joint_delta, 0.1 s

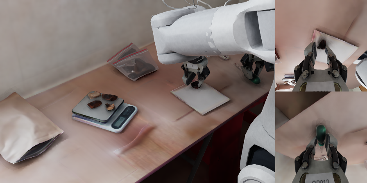R joints 24 -53 -71 -108 -94 -36 -8, 329 -265 17, -5 3 -100, 43 90 1, 27. L joints 26 -90 3 -60 24 -14 -60, 428 -73 22, 6 -21 -98, -97 -25 -1, 28. Camera -253 815 732, 61 -56 -56, -67 -74 0

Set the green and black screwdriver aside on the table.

R501500499499500500502493 L500497502503500497501497
